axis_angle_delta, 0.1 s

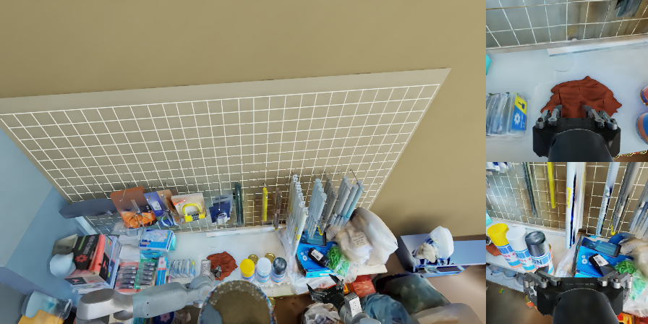R 306 -323 198, 79 23 -56, 29 -96 1, 104. L 468 127 26, 61 -8 -79, -15 -99 -1, 41. Camera -55 -17 1283, 70 -3 -71, -8 -100 -3

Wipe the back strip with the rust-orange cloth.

left position: -1.2 0.3 0.1; rotation: -0.11 -0.79 0.60 0.8; gripper: 0.0
